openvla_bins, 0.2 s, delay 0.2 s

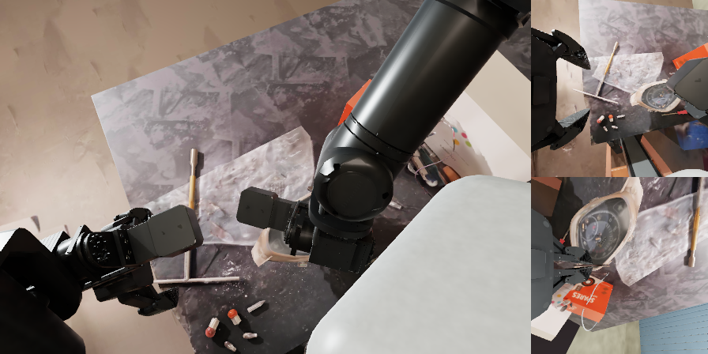R 126 33 685, 19 -17 97, 20 -96 -21, 5. L -154 130 610, 21 17 96, 34 91 -23, 92. Camera 772, 0 -32 -95

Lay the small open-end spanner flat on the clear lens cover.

128 127 126 128 128 128 0 128 128 128 128 128 128 255
